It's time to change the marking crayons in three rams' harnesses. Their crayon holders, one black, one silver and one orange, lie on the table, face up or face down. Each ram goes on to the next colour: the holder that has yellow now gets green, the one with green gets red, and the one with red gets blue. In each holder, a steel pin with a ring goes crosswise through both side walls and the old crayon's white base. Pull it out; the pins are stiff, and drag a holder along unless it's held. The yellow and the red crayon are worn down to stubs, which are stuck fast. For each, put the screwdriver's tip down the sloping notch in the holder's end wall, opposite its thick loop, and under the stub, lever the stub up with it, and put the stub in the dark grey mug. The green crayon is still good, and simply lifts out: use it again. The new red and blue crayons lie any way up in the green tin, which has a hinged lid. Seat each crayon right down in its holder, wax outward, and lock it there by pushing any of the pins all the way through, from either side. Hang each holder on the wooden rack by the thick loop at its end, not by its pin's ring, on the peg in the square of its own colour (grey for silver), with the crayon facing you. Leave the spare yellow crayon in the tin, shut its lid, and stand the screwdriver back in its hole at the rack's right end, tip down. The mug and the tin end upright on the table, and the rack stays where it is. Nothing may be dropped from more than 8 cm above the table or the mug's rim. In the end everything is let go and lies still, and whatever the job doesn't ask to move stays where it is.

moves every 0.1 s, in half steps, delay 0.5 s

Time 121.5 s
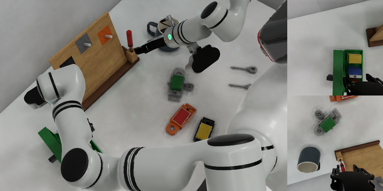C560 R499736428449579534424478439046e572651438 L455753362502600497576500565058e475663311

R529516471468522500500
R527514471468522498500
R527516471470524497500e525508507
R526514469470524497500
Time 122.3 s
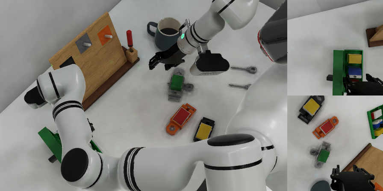C560 R510743416456589510411458483046e585657442 L455753362501600498576501565058e475663311

R528516467471524491500
R528516467471524491500
R526514467471526491500
R528514467471526487500
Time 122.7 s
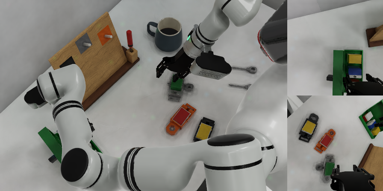C560 R515746409460592498409460508046e590660443 L455753362501600498576501565058e475663311

R526514467471524487500
R514508479485514494500
R514508483487512492500
R515508478483514490500
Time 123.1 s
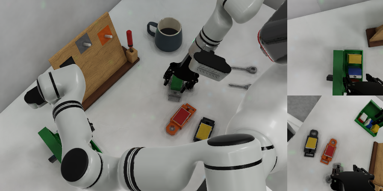C560 R521749403465592486410470532046e595663442 L455753362501600498576501565058e475663311

R514508479483516492500
R508504487491510495500
R507502489493508495500
R508502487493508495500
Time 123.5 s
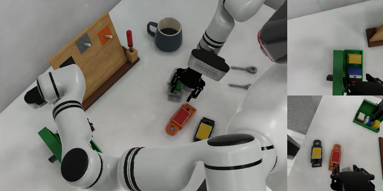C560 R526752398469592477413483547046e598665441 L455753362501600498576501565058e475663311

R509504489493508495500
R507504489493506495500
R507504489491508495500
R507502489491508495500
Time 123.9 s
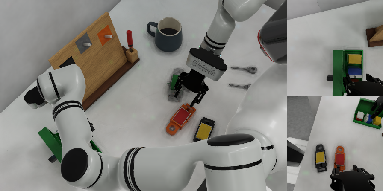C560 R528753395471592472417491555046e599667440 L455753362501600498576501565058e475663311

R505502493494506497500
R501500494
hold
hold
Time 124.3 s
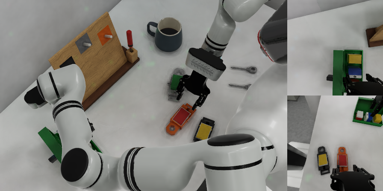C560 R530754393473591469420497560046e600668439 L455753362501600498576501565058e475663311

hold
hold
hold
hold
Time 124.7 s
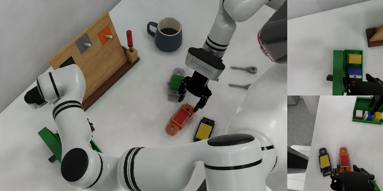C560 R530755392474591467422500562046e601669439 L455753362501600498576501565058e475664311

hold
R496516496 L500520500
R491532491 L500542500500502500500
R493534489 L502546498
R493528489 L504540496
R497516494 L502522498
R500506498 L502508498
R500500500500498500475 L500502498500500500478
R500500502500498500475 L500500498500502500478
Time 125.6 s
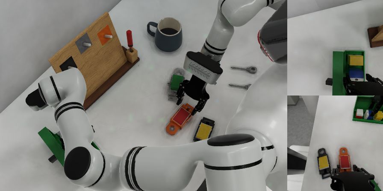C560 R529759391473591467422500563046e600670437 L454759362501600498577501564058e477665312

R500500500500500500485 L500500498500500500486
R500500502500500500489 L498502498500500500489
R500500502500500500489 L498500498500500500489
R500500500500500500489 L500500498500500500489
